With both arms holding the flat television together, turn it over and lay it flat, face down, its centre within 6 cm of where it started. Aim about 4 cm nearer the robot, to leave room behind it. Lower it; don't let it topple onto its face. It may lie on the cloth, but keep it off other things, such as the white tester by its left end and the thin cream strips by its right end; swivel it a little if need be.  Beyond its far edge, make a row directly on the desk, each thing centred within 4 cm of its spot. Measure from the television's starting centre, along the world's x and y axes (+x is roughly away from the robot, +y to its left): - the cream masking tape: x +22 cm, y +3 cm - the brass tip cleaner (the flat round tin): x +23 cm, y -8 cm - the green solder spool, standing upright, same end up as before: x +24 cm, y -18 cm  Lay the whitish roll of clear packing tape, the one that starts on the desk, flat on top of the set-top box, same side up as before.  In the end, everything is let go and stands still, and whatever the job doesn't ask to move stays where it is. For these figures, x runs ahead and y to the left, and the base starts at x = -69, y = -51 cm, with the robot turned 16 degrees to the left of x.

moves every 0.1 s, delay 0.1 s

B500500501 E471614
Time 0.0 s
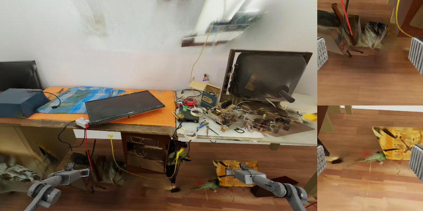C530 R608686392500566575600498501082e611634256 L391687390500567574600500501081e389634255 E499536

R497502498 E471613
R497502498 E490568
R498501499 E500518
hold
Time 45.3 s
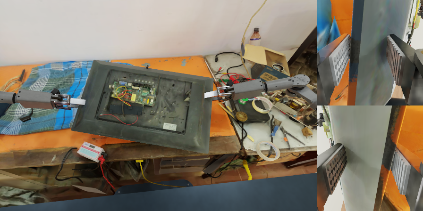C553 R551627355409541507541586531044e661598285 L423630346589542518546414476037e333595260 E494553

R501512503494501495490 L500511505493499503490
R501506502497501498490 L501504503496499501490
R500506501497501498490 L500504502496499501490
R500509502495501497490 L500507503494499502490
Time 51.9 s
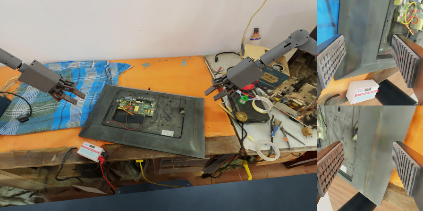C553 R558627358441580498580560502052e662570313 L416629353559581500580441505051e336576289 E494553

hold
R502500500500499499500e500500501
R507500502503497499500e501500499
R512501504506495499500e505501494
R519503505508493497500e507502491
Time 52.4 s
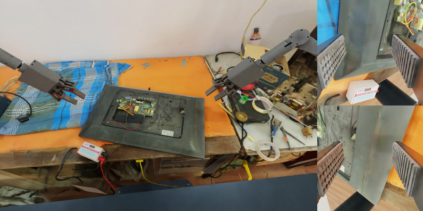C553 R560628358442581498581558508052e663570312 L416629353559581500580441505051e336576289 E494553

R525502507511491496500e508502489
R530502508513488496500e510501486
R534503508514487495500e511501485
R537503507514487493500e512500484
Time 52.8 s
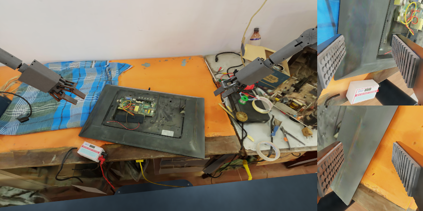C553 R573629362447585505581549533052e667571307 L416629353559581500580441505051e336576289 E494553

R540502506514485492500e511499484
R542501506514484491500e512498484
R541501504513485490500e511498484
R541500503512485490500e511497484
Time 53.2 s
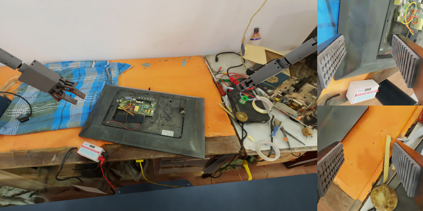C553 R592629365458590513573524564052e672570299 L416629353559581500580441505051e336576289 E494553

R539499502511485490500e510496485
R535499501509487490500e509496487
R531498500507488491500e507496489
R525498500506490493500e506497491
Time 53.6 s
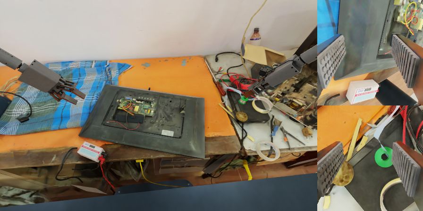C553 R605628365467593518561507579052e675569295 L416629353559581500580441505051e336576289 E494553

R518499500504493495500e504498492
R511499499502496496500e502498496
R504499499e501499498
hold
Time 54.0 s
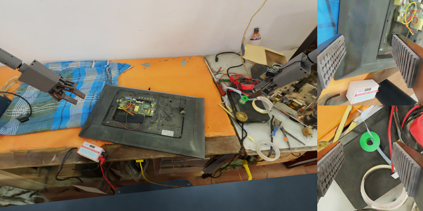C553 R610628365471594520556500583052e677568293 L416629353559581500580441505051e336576289 E494553

hold
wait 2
R498504502500500500493
R497508503500500500493
R497508503500500501493
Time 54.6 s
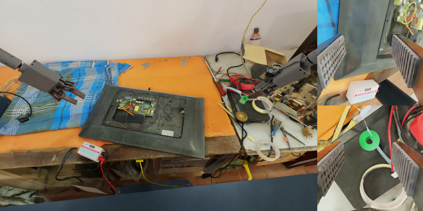C553 R610629365472594520556499583044e676569293 L416629353559581500580441505051e336576289 E494553

R496508503
R496508502
R497505502
R498505502
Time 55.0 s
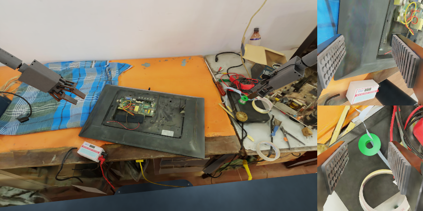C553 R609632366471594519556500583044e675570293 L416629353559581500580441505051e336576289 E494553

R498505502
R497505501
R497505502
R498504502
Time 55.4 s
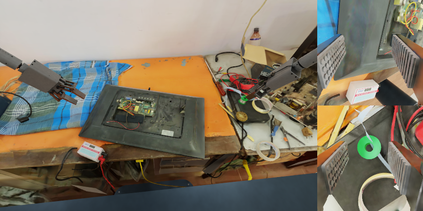C553 R608635367471594519556500583044e675572294 L416629353559581500580441505051e336576289 E494553

R499503501
R499503501
R498503501
R498503501
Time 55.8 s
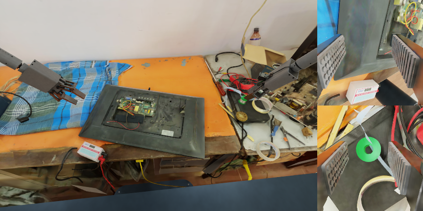C553 R607636368471594519556500583044e674573294 L416629353559581500580441505051e336576289 E494553

R498503501
R498504501
R498504502
R499503501
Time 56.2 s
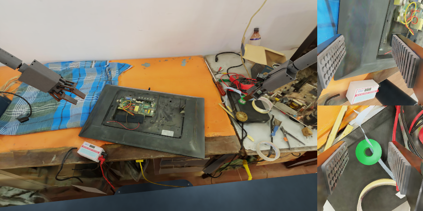C553 R607638368471594519556500583044e673573295 L416629353559581500580441505051e336576289 E494553

R499503501
R498504501
R498502501
hold
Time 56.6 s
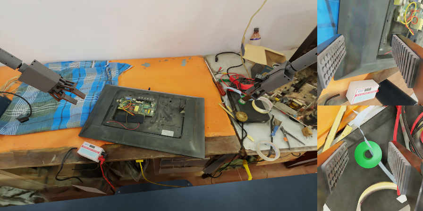C553 R606639369471594519556500583044e673574295 L416629353559581500580441505051e336576289 E494553

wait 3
R500501500
R500503500
R499505499
R499506499
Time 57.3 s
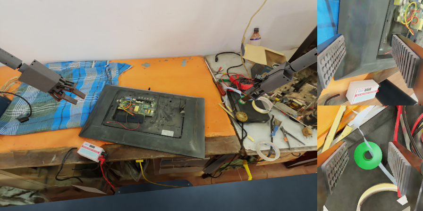C553 R606640369471594520556500583044e672575295 L416629353559581500580441505051e336576289 E494553

R499508500
R500509500
R500507499
R500506500
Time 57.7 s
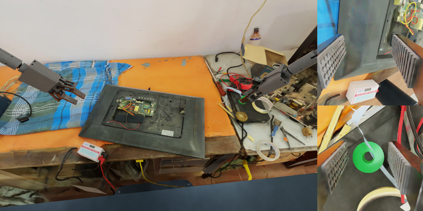C553 R606644369471594520556500583044e672577294 L416629353559581500580441505051e336576289 E494553

R500504500
R500502500
R500501500500500499495
R500500500500500499495
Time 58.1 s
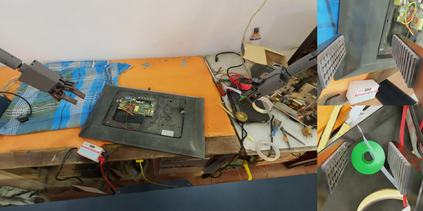C553 R606645369472594520556499583041e672577294 L416629353559581500580441505051e336576289 E494553

R499500500500500500491
R500500500500500500491
R500500500500500500491
R500500500500500500491
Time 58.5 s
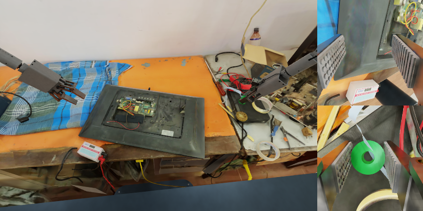C553 R606645369472594520556499583033e672577294 L416629353559581500580441505051e336576289 E494553

R500500500500500500495
R500500500500500500495
R500499499500501500495
R499497499500500500506
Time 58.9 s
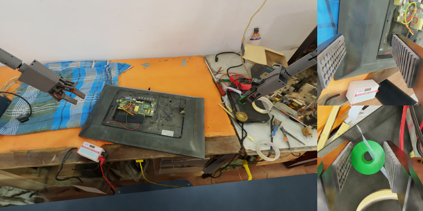C553 R605645369472594520556499583033e672577294 L416629353559581500580441505051e336576289 E494553

R499491499
R500487500
R501486501
R500487500
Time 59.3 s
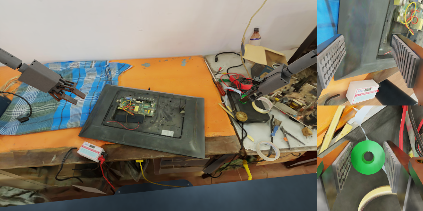C553 R605641368472594519556499583033e672575295 L416629353559581500580441505051e336576289 E494553

R500486500
R500486500
R500486500
R500486501
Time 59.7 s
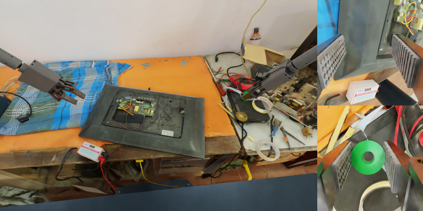C553 R605634368472594519556499583033e673572297 L416629353559581500580441505051e336576289 E494553

R500485501
R500486500
R501491501
R501490501
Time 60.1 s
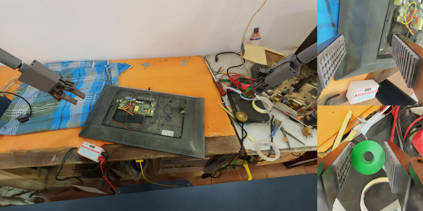C553 R605629368472594519555499583033e674569298 L416629353559581500580441505051e336576289 E494553

R500487500
R500486501
R500486501
R500486500
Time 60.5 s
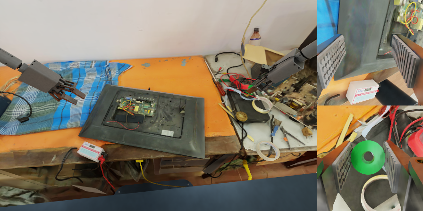C553 R605624368472594519556500583033e674566299 L416629353559581500580441505051e336576289 E494553

R500486500
R500491501
R500496501
hold
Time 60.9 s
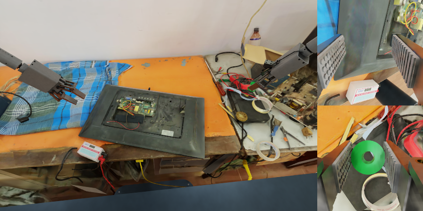C553 R605621368472594520555499583033e674564300 L416629353559581500580441505051e336576289 E494553

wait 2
R500500505501502501500e499504500
R499503518502507503500e494512503
R497507535502512505500e486523509
R492512549502516507500e476531516
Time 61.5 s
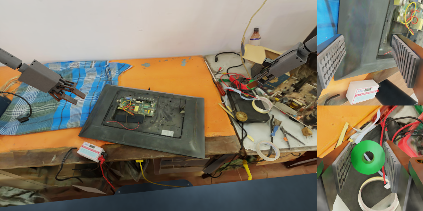C553 R606622376471593524564500577033e670570303 L416629353559581500580441505051e336576289 E494553

R485518557502519508500e466537522
R475525559500519508500e455539528
R460531557498518508500e444537535
R444535552496515506500e433531538
